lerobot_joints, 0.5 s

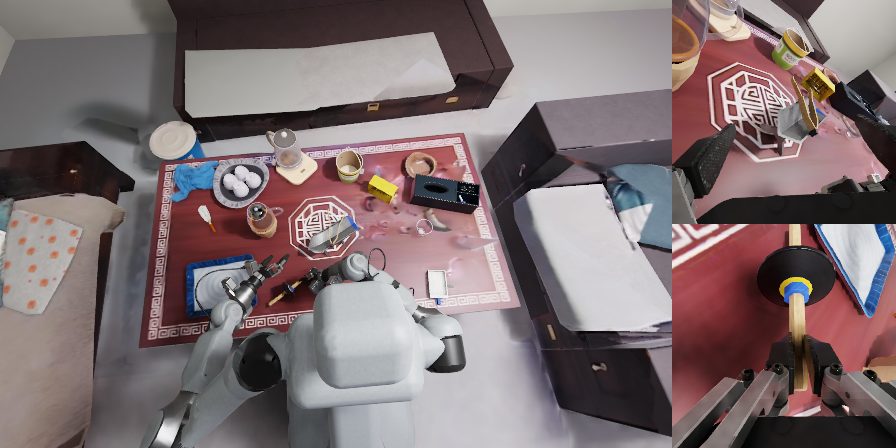R joints -56 73 -15 103 -49 12 -59, 285 164 86, 7 71 -70, 58 54 61, 14. L joints 113 -42 -44 -119 -80 13 17, 361 230 218, 74 -56 -37, -19 -71 68, 96. Camera 0 40 1411, 37 -2 -93, -7 -100 0
{"right_j1.pos": -55.8, "right_j2.pos": 72.6, "right_j3.pos": -15.1, "right_j4.pos": 102.8, "right_j5.pos": -49.3, "right_j6.pos": 12.1, "right_j7.pos": -59.3, "right_grip.pos": 14, "left_j1.pos": 112.7, "left_j2.pos": -41.6, "left_j3.pos": -43.9, "left_j4.pos": -118.9, "left_j5.pos": -79.7, "left_j6.pos": 12.9, "left_j7.pos": 17.3, "left_grip.pos": 96}

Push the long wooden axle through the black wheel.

{"right_j1.pos": -54.7, "right_j2.pos": 71.9, "right_j3.pos": -18.0, "right_j4.pos": 99.1, "right_j5.pos": -50.0, "right_j6.pos": 12.8, "right_j7.pos": -54.8, "right_grip.pos": 0, "left_j1.pos": 112.6, "left_j2.pos": -41.7, "left_j3.pos": -44.1, "left_j4.pos": -118.7, "left_j5.pos": -79.5, "left_j6.pos": 12.6, "left_j7.pos": 17.2, "left_grip.pos": 95}
